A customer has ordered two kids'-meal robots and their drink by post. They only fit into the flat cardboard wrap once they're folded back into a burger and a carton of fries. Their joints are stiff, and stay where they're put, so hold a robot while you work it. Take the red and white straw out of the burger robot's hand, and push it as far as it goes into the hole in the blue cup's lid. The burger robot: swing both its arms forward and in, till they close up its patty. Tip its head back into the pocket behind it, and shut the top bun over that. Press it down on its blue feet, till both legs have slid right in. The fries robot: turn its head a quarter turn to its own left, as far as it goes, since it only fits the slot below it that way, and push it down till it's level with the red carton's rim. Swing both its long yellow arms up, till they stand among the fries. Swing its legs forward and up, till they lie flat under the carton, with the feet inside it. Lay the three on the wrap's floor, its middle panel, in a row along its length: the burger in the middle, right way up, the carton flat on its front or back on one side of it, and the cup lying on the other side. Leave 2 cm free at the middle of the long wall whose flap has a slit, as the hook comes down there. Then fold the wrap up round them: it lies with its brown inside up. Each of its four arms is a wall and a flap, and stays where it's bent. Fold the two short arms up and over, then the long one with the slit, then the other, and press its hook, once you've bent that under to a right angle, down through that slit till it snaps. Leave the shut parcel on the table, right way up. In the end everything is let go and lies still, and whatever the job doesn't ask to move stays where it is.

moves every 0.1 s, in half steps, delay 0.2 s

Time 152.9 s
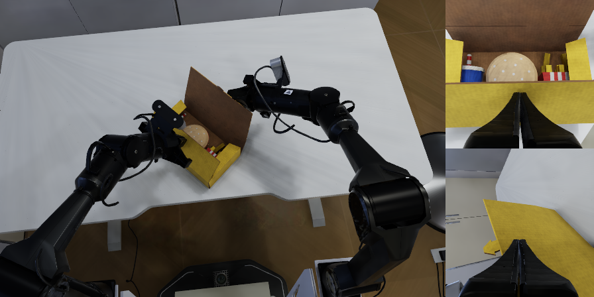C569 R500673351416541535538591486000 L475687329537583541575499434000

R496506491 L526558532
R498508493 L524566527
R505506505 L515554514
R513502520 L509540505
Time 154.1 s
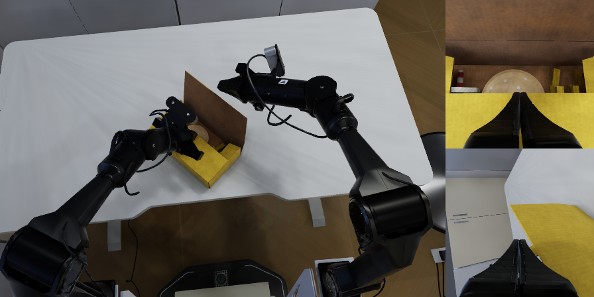C569 R496663353415539535536592485000 L479692334537583543578497438000

R502510507 L462450481485462486500
R502510507 L458452478485462486500
R501508504 L460454479485462486500
R501506504 L460452479485462486500
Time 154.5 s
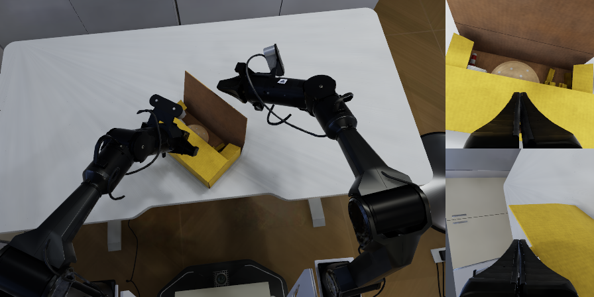C569 R496664354415540535537592484000 L474685331535583543589486456000

L458452478485460486500
L458452478485460486500
L460450479485460486500
L460450479485462486500
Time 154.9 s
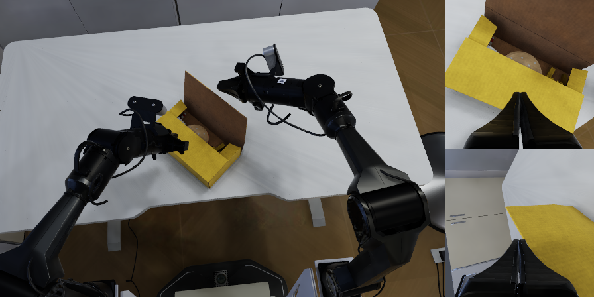C569 R496665354415541534538591484000 L468678327532585542594475478000

L462454479487464486500
L465460482489468489500
L471466486492474492500
L480474490495484495500
